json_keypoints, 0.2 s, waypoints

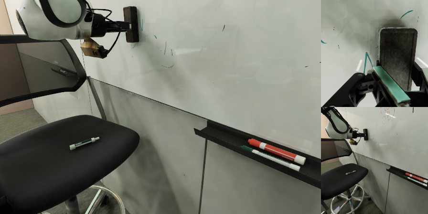R 745 176 321, 98 -20 0, 20 98 0, 47. Camera 172 -368 301, 76 53 -37, 57 -82 0
{"arm": {"points": [627.2, 200.1, 321.6, 738.0, 143.2, 321.5, 751.5, 208.5, 321.3]}}

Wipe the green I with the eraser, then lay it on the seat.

{"arm": {"points": [635.2, 203.5, 317.6, 749.9, 165.8, 318.0, 755.5, 192.3, 318.0]}}
